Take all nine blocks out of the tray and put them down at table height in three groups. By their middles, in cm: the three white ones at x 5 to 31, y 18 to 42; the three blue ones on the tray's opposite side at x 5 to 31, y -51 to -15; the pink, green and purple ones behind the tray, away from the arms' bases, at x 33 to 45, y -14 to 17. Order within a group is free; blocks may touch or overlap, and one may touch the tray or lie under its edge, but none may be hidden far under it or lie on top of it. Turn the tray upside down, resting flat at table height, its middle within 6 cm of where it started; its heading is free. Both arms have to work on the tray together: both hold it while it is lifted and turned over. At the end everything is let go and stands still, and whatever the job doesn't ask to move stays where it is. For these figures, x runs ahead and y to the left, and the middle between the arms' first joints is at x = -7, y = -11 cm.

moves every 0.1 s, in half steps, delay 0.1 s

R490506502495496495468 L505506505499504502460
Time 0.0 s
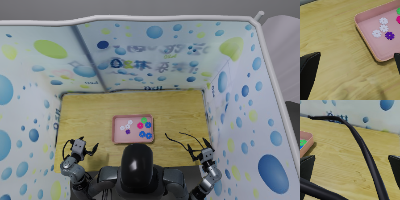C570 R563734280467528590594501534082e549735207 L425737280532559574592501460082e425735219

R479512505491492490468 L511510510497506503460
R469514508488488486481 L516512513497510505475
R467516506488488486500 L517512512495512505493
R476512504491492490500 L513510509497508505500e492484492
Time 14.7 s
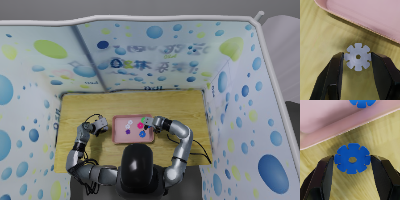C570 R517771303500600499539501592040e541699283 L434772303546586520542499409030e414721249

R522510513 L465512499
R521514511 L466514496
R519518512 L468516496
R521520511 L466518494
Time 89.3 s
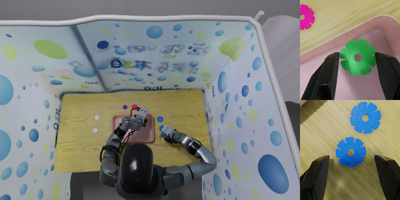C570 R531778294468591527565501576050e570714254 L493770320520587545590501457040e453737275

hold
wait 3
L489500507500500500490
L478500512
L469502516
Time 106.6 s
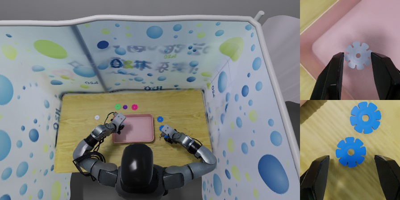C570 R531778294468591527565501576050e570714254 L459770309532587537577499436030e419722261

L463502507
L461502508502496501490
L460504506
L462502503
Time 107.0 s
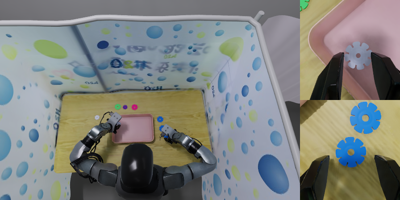C570 R531778294468591527565501576050e570714254 L453770310532587537577498437030e417719258

L460500506
L460502506
L460502506500498502490
L460504506
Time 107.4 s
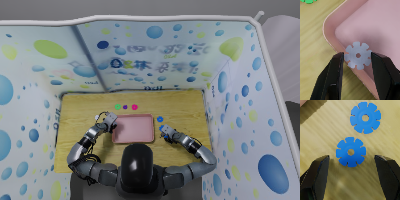C570 R531778294468591527565501576050e570714254 L448770311533587538578498437030e415717256

L457506502
L457508502499496504490
L457510500
L457510500
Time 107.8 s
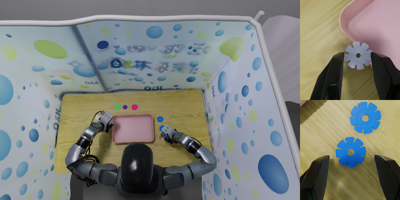C570 R531778294468591527565501576050e570714254 L442770311532586539579498438030e415715255

L455508501
L455508501
L456508499
L456512499499498504490
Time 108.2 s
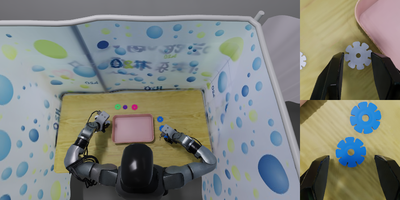C570 R531778294468591527565501576050e570714254 L436771312532586539579498438030e414715254

L456512499
L456514499
L456514499499496504490e500510494
L454514499499496504490
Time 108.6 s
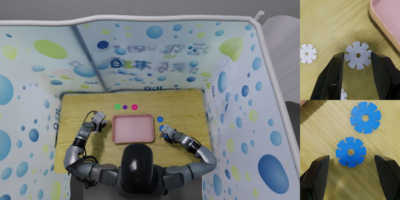C570 R531778294468591527565501576050e570714254 L430773312532587539579498439030e414715253

L455510503
L456508505
L459512500
L460514498
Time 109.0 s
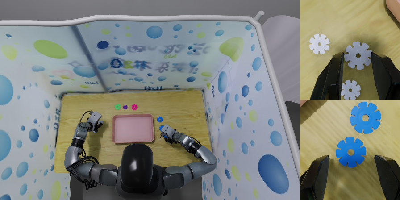C570 R531778294468591527565501576050e570714254 L424774313531586540580499440030e414716253

L460514498497498503490
L460514498
L458516496
L457516494
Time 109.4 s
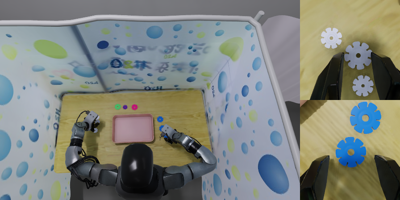C570 R531778294468591527565501576050e570714254 L419775314531586540580498441030e415718254

L457516494
L457516494497498505490
L459516492497498505490
L461518491497498505490
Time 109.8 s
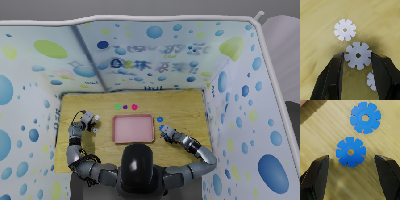C570 R531778294468591527565501576050e570714254 L413776315531586541581499441030e416719256

L463518493495498503490
L467520492495498503490
L466520488495498505490
L474516486495500505490
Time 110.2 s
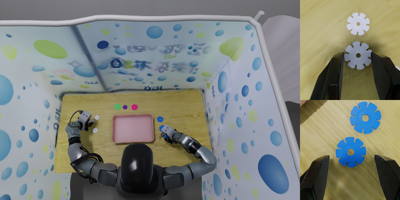C570 R531778294468591527565501576050e570714254 L409778315530586542582499442030e418721259

L483516488495500503490
L487518489495500503490
L489520488495500503505
L491518488495500503500
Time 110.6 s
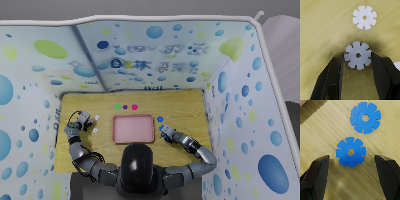C570 R531778294468591527565501576050e570714254 L407780315530586542582500442030e419723261

L493518489495500503500
L493518489495502503500
L493514489495502503514
L491510488495500503511
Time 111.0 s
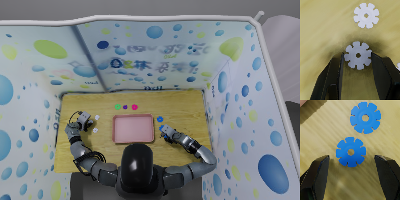C570 R531778294468591527565501576050e570714254 L407782315530585542582499442034e420724262

L493508487495500503506
L495508489495500503500
L493508489495500503500
L491504490
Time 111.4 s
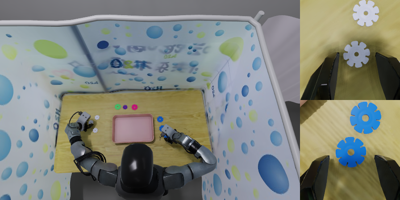C570 R531778294468591527565501576050e570714254 L407782315530586541581499442040e420724262

L492490494
L499478496
L500468500
L505468505
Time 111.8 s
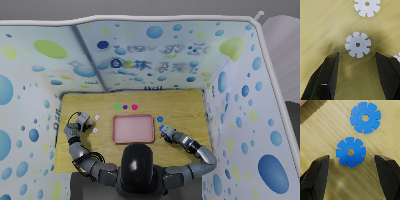C570 R531778294468591527565501576050e570714254 L405780313528588538581500442040e419722260

L506480507
L505490505
L503496503
L501496504
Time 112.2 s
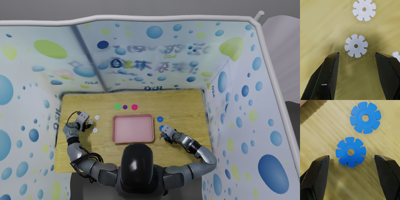C570 R531778294468591527565501576050e570714254 L406778313528588538581499441040e418721259

L499494504
L501496504
L501496504
hold
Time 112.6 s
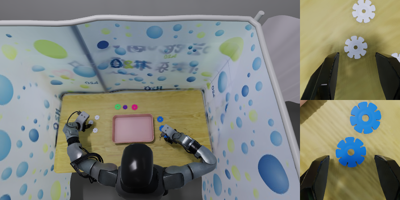C570 R531778294468591527565501576050e570714254 L406778314529587539581499442040e418720259

hold
hold
R492496508502496500490 L513496503500506502500
R483492515504492499490 L524494504501512504500
R480492517503488497495 L532492506503516503500
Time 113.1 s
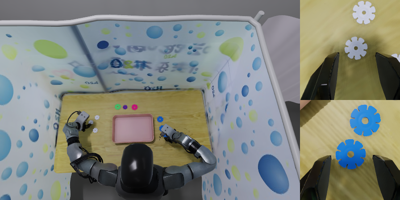C570 R529777296467590527563500578041e570714255 L408777314529587539580501440040e417720258

R483494515501488496500 L534494506503516503500
R484494516501488496500 L534494506501516504500
R487494514501490498500 L532494504501514504500
R487494514501490498500 L530496503501514504500
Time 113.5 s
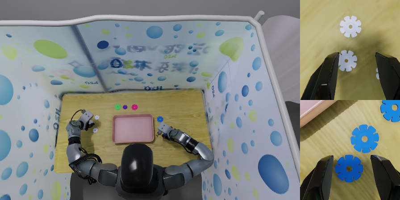C570 R526775299466590526557498582041e568715259 L413775315531587538574503433040e416719257

R484492516503488497500 L532496504501516504500
R482492517503486495500 L534498504501516506500
R482492517503488495500 L532496504501518506500
R484492518503488495500 L532494504501518506500
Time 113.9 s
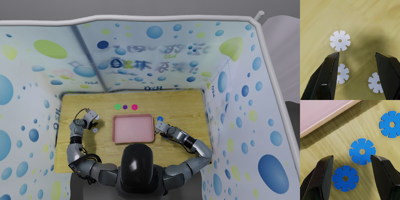C570 R522773302465590525550495586041e566715262 L419774316533587537568505427040e416718257

R485492516503490497500 L525496502500516506500
R486494518503490497500 L530496503500516506500
R482494519501488498500 L528496503502516508500
R481492521503488497500 L532496504502516508500
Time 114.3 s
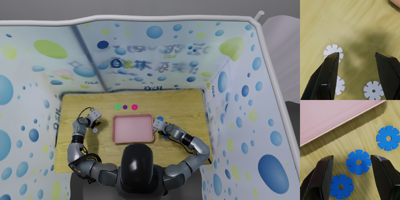C570 R518772305464590524544494590041e563714266 L425773317535587534561507421040e416717258

R481492521503488495500 L532496504502518508500
R480492519503488497500 L531494507502518508500
R484494518503488497500 L528496503501516506500
R484496520503488497500 L532498502501516506500
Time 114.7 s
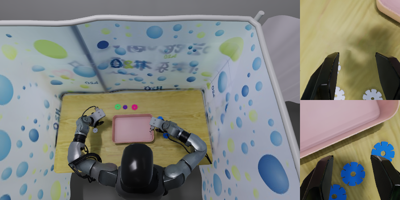C570 R515771308464590522537492593041e560714270 L429771318534588533553510416040e416717259

R479496522505486497500 L536498503501518504500
R477498524505486497500 L536496505501518506500
R479498524505488497500 L536496505501518506500
R478496526505488497500 L536498505501518506500
